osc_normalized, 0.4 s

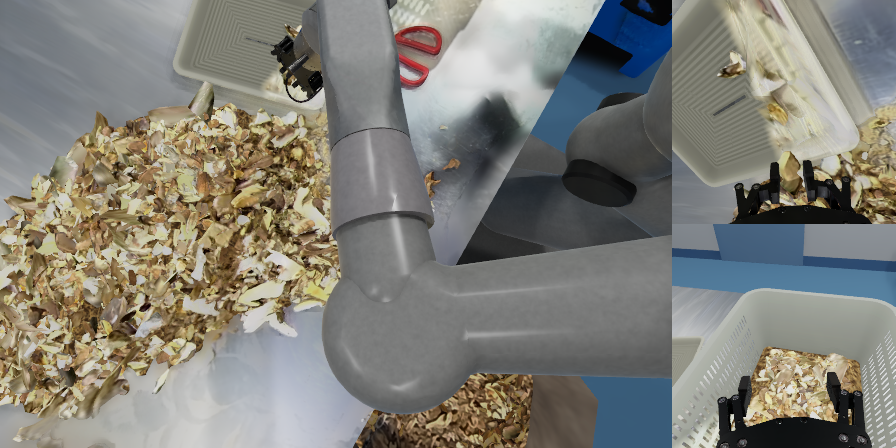R 459 -337 312, 93 25 -29, 26 -97 1, 71. L 509 147 82, 35 2 -94, -90 28 -33, 22. Camera 298 376 768, 4 -7 -100, -86 -50 1

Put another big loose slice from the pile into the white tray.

[0.000, 0.000, 0.000, 0.000, 0.000, 0.000, -1.00, 0.226, -0.282, -0.076, -0.201, -0.025, 0.165, 1.00]
